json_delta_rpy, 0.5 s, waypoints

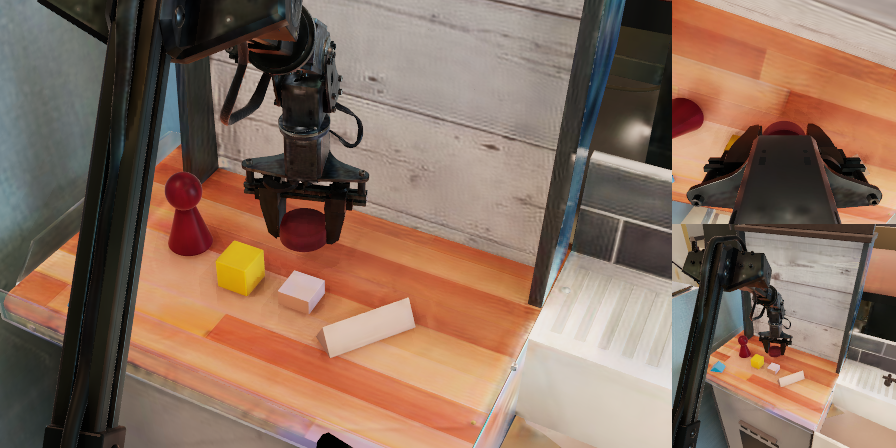R 391 134 42, 1 1 -100, 34 -94 0, 40. Camera -124 -192 530, 67 39 -63, 50 -87 0

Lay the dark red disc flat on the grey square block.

{"arm": {"position": {"x": -28.3, "y": -8.3, "z": 19.6}, "rotation": {"roll": 0.2, "pitch": -0.5, "yaw": 32.9}, "grip": 0.47}}
